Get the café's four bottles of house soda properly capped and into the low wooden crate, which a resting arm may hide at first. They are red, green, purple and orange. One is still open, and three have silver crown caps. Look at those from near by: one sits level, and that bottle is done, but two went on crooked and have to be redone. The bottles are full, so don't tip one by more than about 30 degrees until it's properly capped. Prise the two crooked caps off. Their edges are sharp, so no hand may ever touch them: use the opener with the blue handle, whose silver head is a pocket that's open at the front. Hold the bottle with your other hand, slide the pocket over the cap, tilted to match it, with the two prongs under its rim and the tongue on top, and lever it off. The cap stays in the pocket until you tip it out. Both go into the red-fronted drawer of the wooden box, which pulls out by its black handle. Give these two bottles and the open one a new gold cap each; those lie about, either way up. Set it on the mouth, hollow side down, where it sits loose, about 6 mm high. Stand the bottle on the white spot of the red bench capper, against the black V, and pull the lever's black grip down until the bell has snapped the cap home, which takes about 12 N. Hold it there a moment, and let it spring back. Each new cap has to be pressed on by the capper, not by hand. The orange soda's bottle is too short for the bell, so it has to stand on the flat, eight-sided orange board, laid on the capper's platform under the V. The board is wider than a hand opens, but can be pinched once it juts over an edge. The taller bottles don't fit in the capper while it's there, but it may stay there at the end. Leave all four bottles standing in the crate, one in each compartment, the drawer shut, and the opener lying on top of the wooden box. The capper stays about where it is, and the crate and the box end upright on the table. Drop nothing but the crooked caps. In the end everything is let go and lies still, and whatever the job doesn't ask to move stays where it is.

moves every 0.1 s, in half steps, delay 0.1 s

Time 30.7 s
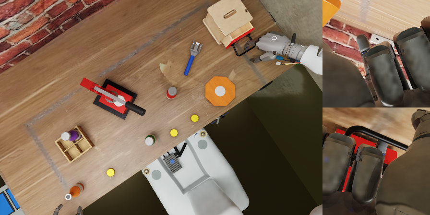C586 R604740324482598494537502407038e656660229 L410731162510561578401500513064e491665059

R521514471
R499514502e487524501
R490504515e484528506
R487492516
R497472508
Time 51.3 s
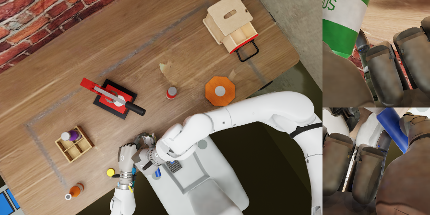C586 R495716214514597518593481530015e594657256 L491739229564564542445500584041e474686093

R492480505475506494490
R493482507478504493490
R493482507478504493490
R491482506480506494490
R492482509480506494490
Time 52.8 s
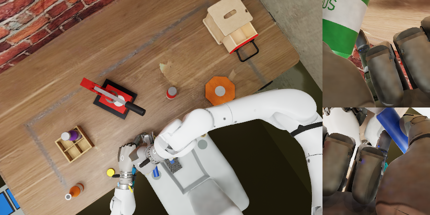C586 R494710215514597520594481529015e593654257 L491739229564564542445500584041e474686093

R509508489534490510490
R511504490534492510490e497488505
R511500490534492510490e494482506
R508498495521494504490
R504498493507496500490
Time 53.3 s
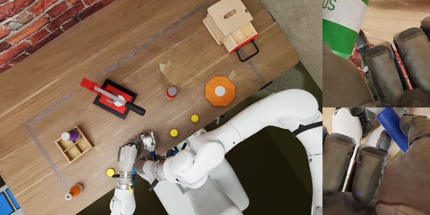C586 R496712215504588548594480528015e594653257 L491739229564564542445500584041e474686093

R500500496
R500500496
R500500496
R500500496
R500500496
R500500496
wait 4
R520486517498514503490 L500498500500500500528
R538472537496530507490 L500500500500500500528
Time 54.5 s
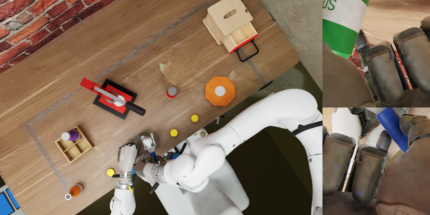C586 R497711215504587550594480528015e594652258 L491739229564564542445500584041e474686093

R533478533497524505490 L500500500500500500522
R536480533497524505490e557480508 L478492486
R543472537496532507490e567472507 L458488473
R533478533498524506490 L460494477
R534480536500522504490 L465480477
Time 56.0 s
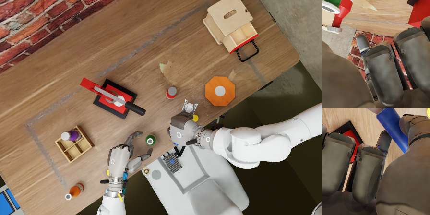C586 R522698246519592535593494465015e635639253 L487714230565565539448500585063e466675089

R531504551498516503490 L524482551498510503500
R539504568500522504490 L530478564500512504500
R531504548501516503490 L521486542501510503500
R529508547499514502490 L518498542499510502500
R533510557498516503490 L519508555496512502500
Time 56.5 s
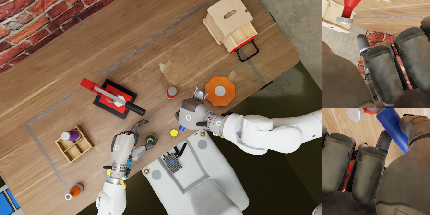C586 R529699257521593531588496453015e644635249 L492710241566567533455499590063e463679100

R540510571498522503490 L525504568498514503500
R529508547499514502490 L516502546501510503500
R526508548499514502490 L517506544499510502500
R531510556498516503490 L519514555497512505500
R538514570498520503490 L523510567497514505500
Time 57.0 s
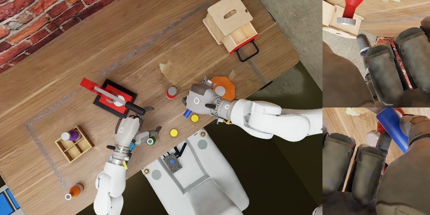C586 R536700270522594526581497442015e650633244 L497711254567570526465499594063e463685115

R529510547499512502490 L515508543499510502500
R527512543499512502490 L510508533499508502500
R534520551498514503490 L512512534498508503500
R544528561496518502490 L515508540498508503500
R534526536494512501490 L509506527
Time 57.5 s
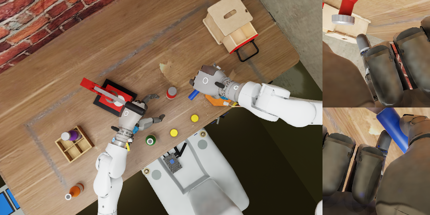C586 R542701285522595524573500432015e653635240 L501713265567572519473499596063e463686130

R530522538494514501490 L505506518499504502500
R531518551496516502490 L506506516
R538516567498518503490 L509506520499504502500
R525510542501512503490 L506506513
R526512541499512502490 L503504507
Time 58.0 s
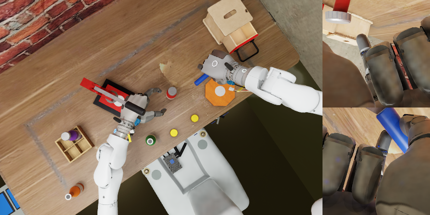C586 R550705297522596518564500423015e655637238 L502713270566573517476499597063e464686137

R530514553499514502490 L502504504498502499500
R538512570498518503490e497530498 L504504505
R524510544499512502490e498536496 L502504504
R523512541498512503490 L503504502
R528516549498514503490 L503502499
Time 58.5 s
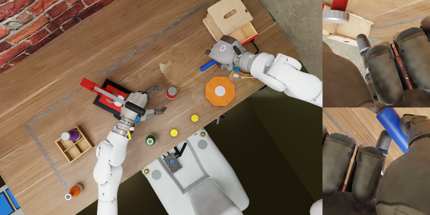C586 R556707309522596515555500416015e654642238 L503714271567573516477500597063e464686140

R537512569498520503490
R523506546499512502490e488546500
R520506546501512503490e487552499
R525510554498514506490
R537516564497518505490
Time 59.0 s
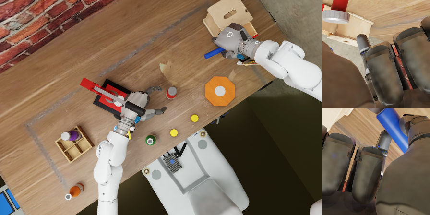C586 R563710322522597511544500410015e652649238 L503714271567573516477500597063e464686140

R523506546499512502490
R521498545497510512490e488530500
R526496555493512522490e489532495
R530500546494514517490
R519496522492508523490
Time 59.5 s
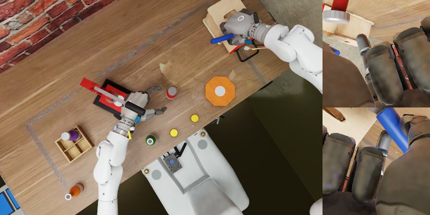C586 R570711334513599505534500406015e649655238 L503714271567573516477500597063e464686140

R510486514490502534490
R523486512489504536490
R521486509488502537490
R517486504488500537490e498526489
R518486505488502537490e491528492
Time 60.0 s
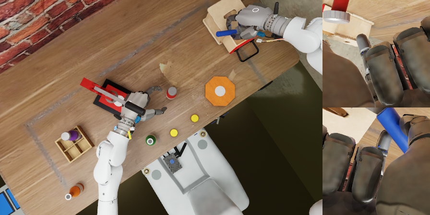C586 R572707337484599495532501405015e650657236 L503714271567573516477500597063e464686140

R517484506487502539490
R521484509487502539490
R520482510491502537490
R515480510492502531490
R513482509494502525490
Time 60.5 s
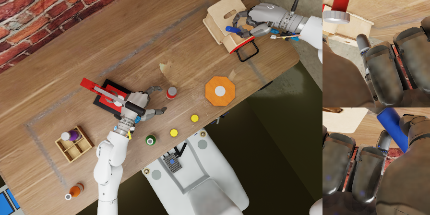C586 R576703338454588485532501405015e646663237 L503714271567573516477500597063e464686140

R511482509495502523490
R510486506495502523490
R508488505494500525490
R506490506495500518490
R500490507498502511490
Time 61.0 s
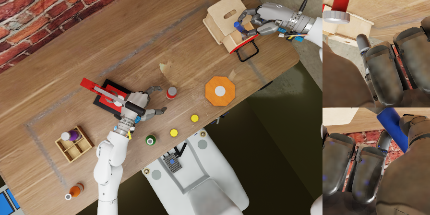C586 R579701338438576481531501405015e640665240 L503714271567573516477500597063e464686140

R500490504
R502496501
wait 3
R494498498505500484490
R488500497511500469490
R491500492508498477490
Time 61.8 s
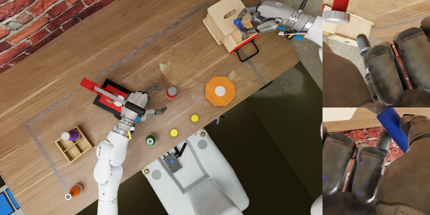C586 R577699340440578483530502405015e641664240 L503714271567573516477500597063e464686140

R495508490505498477490
R493510493507500471490
R490498494509498475490
R491500492508498477490
R490504494507500471490
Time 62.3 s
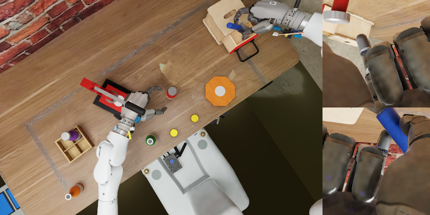C586 R575699338458590488531501405015e648660236 L503714271567573516477500597063e464686140

R490500494507500474490
R494500494506498487490
R500506496
R503504499
hold
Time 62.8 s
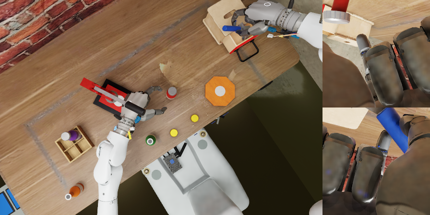C586 R573700337470595491531501405015e651658235 L503714271567573516477500597063e464686140

hold
R483510482501498498490 L501522506
R464520460501496498490 L501542513
R451528443499494497490 L500556514
R469524459 L498534511
R469514459500490496490 L498532511
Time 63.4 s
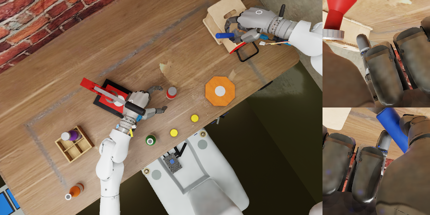C586 R567702331471595491533501406015e652659233 L503721273567573515477500597063e466687142

R462504452504484493490 L499538516
R451502440505480492490 L499550516
R469506456503488492490 L498534511
R470506457503488492490 L501530513
R463504450504482491490e496508500 L506532516
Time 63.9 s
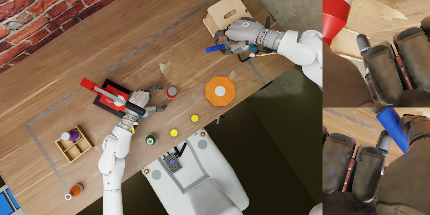C586 R558703320477597491544502410015e654659232 L504730276567573515477500597063e469687147

R452502438505478492490e493510500 L511542516
R465498458504486498490 L505530510
R465498458503484495490 L511518509
R461502449504480491490 L518510509
R449496439506476490490 L527510510
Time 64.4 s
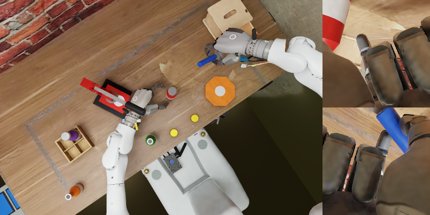C586 R550704308485598491556501417015e653660232 L506737278567573515477500597063e472688151

R466492461506484494490 L519508507
R466494461504484493490 L520508506
R462496452505482492490 L523506508
R451492440505476492490e479510515 L532504506
R466494461503484495490e482512510 L524502504
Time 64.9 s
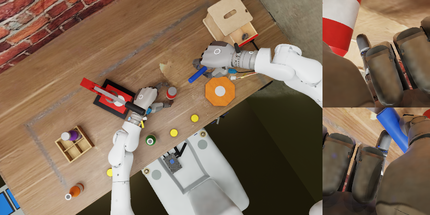C586 R540704296493600493569499428015e650660235 L512739280567573516477500597063e474689153

R463492462505484496490 L512500503500502500460
R458494451507480493490 L503500502500502500460
R447492438505476492490 L499500502502500501460
R462492459505484496490 L499500502502500501462
R463490462505484496490 L499498502500500500462
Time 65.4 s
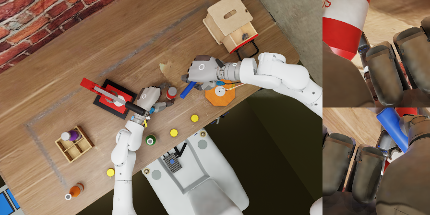C586 R531703284501600496580497439015e644662239 L514739280567573515478500597040e475689153

R460494451505480492490 L499498502500500500462
R447492438505476492490
R461490461505484496490
R462492459505484496490
R459498450507480493490
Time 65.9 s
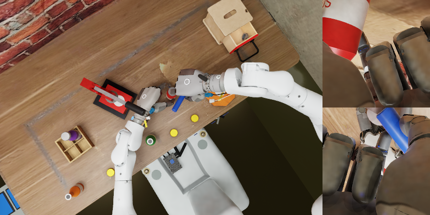C586 R523703273507600500587494451015e636664243 L514739280567573515478500597040e475689153

R447498435507476493490
R462494459505484496490e469488523
R462496459503482495490e468482524
R463502455505480492490
R456504446505478492490
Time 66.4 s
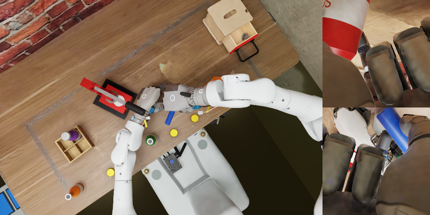C586 R514703261513599505593489466015e628664248 L514739280567573515478500597040e475689153

R465502458505484496490
R477514476504490498490e481486514
R488526485502492497490e495482511
R497530491503494495490
R497524493
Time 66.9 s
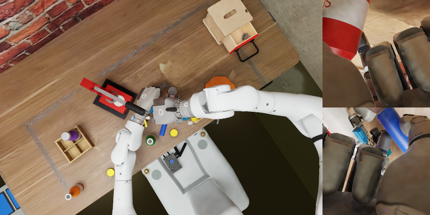C586 R508707253516598510596486476015e620663251 L514739280567573515478500597040e475689154

R497520491501496498490
R497518491e498490506
R498518492499496497490e500488507
R499514497
R497512498501496498490
